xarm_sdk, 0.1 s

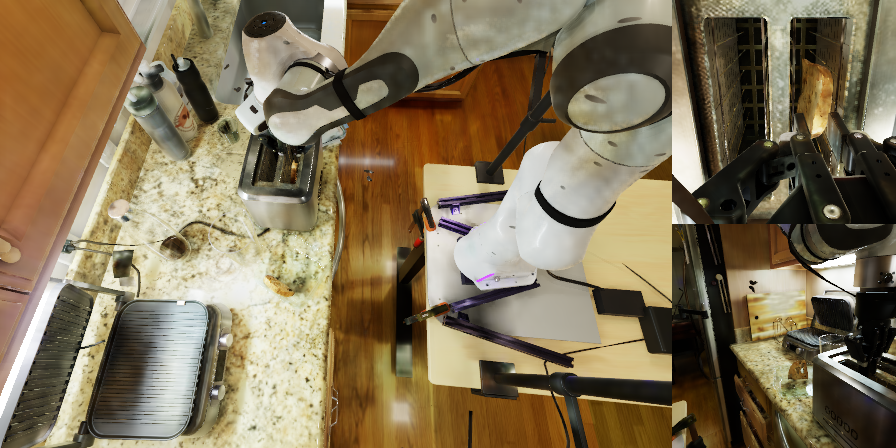R 530 -165 197, 1 0 -100, -100 1 -1, 21. Camera 380 305 859, 3 -40 -91, -100 -8 0
arm.set_servo_cartesian([530.1, -165.0, 196.6, -179.6, 0.0, -90.8])
arm.set_gripper_position(199)

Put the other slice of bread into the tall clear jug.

arm.set_servo_cartesian([529.2, -165.3, 199.2, -179.7, 0.0, -90.8])
arm.set_gripper_position(197)
